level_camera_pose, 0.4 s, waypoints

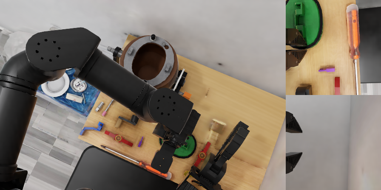R 272 684 64, 46 -50 74, 35 86 36, 44. L 68 859 65, -5 100 4, -89 -6 46, 8. Camera 884, 0 97 23, 100 0 0
R568671266546450574535586536044 L517715266495600504411494546008

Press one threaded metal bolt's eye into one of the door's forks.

R568671266545450574536586536044 L517712266495600504412494546018
